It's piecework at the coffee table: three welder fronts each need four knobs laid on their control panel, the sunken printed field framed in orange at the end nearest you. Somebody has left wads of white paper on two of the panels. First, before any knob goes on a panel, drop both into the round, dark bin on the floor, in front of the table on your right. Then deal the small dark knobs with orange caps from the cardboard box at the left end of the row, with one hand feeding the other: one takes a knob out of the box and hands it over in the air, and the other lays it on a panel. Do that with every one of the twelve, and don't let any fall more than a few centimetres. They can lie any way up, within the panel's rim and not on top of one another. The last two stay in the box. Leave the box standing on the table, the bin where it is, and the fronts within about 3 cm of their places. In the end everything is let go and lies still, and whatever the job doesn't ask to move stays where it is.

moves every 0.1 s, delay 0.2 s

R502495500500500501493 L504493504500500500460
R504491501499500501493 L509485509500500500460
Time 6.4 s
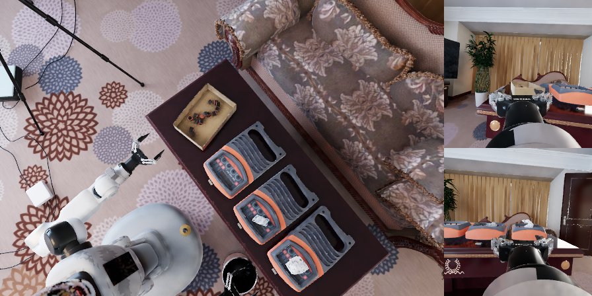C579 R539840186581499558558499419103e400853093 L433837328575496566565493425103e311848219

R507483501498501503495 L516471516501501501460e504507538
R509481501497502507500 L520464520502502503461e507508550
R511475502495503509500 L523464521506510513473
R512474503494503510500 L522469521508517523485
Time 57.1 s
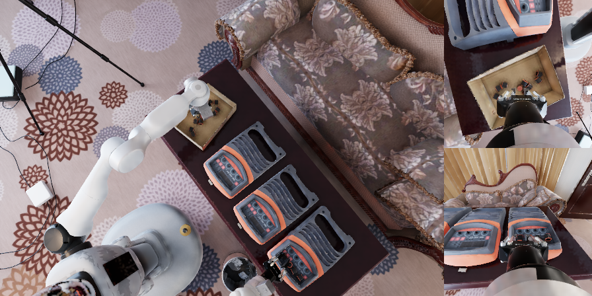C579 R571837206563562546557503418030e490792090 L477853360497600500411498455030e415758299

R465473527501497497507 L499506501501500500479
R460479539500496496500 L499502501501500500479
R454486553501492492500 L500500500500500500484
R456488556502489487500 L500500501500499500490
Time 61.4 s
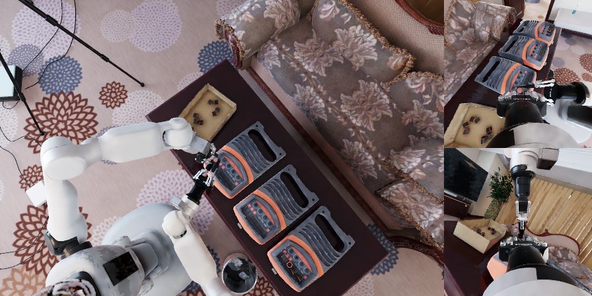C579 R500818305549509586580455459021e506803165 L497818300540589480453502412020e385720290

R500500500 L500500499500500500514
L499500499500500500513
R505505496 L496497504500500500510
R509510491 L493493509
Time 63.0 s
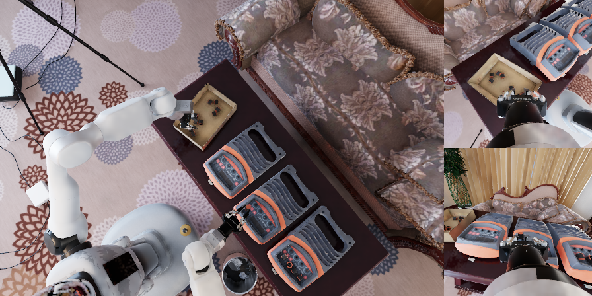C579 R535826251562555556569498427021e506798125 L473839347533594496494497400031e384730298

R529511465500505505490e490488466 L500508509
R525518474 L500503505e509498496
R515528485 L500500503e510495494
R509530492 L499500503
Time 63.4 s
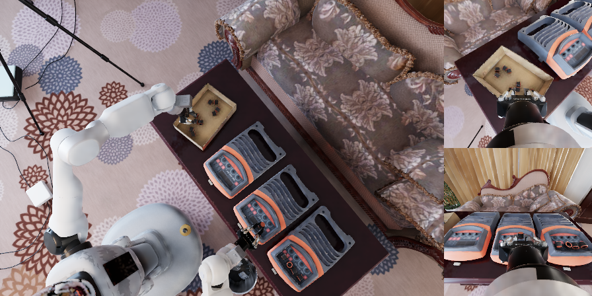C579 R548828237561560551562503422021e503795114 L472843352533594496496497400031e387732300

R504525498 L499500503
R503519499 L500499502
R501509500 L501499502
R500504500e501496500 L501499502e505498497
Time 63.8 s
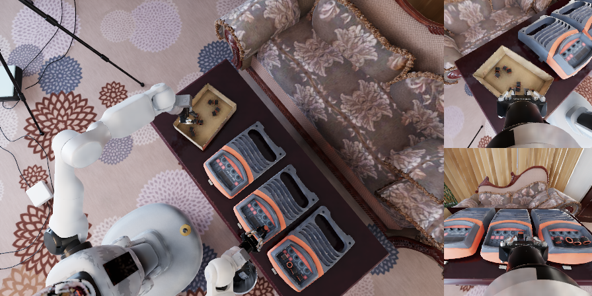C579 R551837235561560551562503422021e502797110 L471843352532595496496498400031e389731298

Re501495500 Le505498497
L500500502
L500499502
L500499502
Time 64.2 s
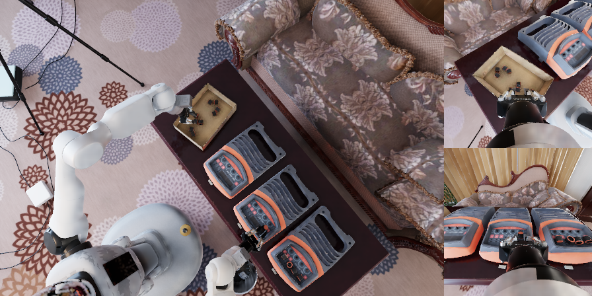C579 R551839235561561551562503422021e502796110 L471843352532595496496498400031e390731298

L500499502
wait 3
R500500500500500500514 L504507502
R500500500500500500510 L508514502
R500500500500500500508 L510521501
L511523501
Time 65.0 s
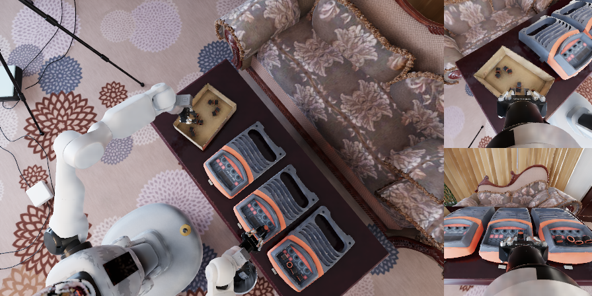C579 R551839235561561551562503422029e502796110 L473845352532595497496498400031e391733298

R496492498 L509521501
R493484495e499488496 L507519500
R487476498500500499510e501486499 L506513501
R483474502500500499510 L504510500
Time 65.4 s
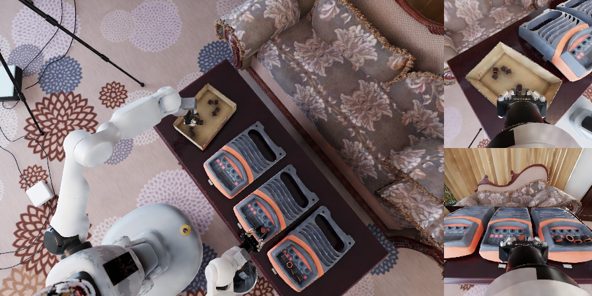C579 R549836234561561551562504422029e502795110 L476854353532595497496498400031e395737300

R476477513500498498508 L503505501500499500477
R474477521501497496500 L502502500500499500477e507499497
R468482532502493491500 L501501500500500500484e507498496
R466486538502489487500 L499501501501501500491
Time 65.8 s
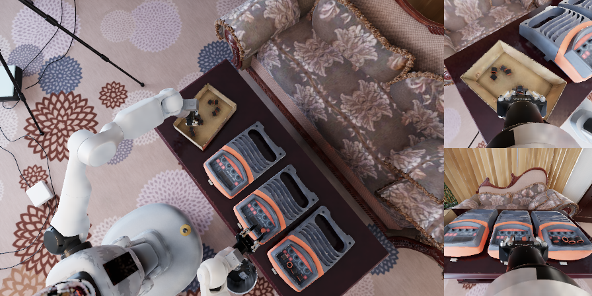C579 R542828237562560551562501422039e504792114 L477856353532595497497498400019e397739300

R460494544502487485500 L495490501500500500491
R459497547502486483500 L492480500500500500491
R457500549502485483500 L491471497
R458500548502486483500 L490471494
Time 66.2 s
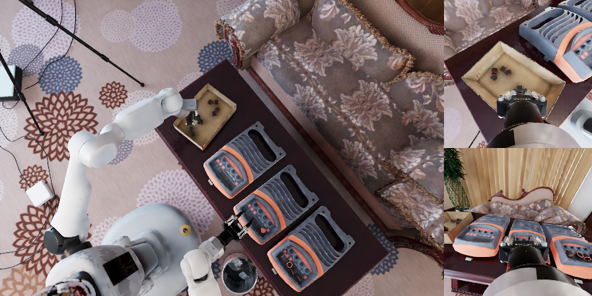C579 R529821255565542563573489432039e507793125 L477852353533594497497498400019e396736298

R459501548501486483500 L496470484500503500490
R459501549501486483500 L501471476500506499490
R462500547502486483500 L509473465500510498490
R462501547502486483500e498512536 L514476459500513498490
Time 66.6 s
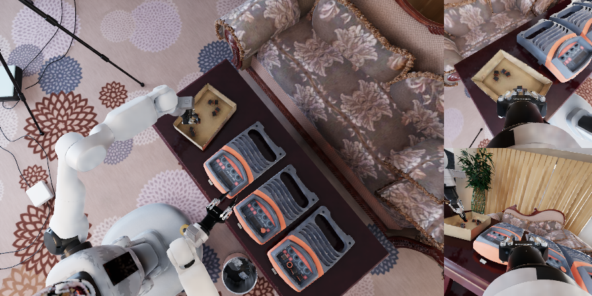C579 R513817275560523577580471447039e509797140 L475839347534594496494498400019e392728294

R468501541501490487500e497512536 L521478448500515497490
R472503536500494491500 L525478443500516496490
R480499527500497495500 L527478439500517496490
R486500518 L527478439500517496490
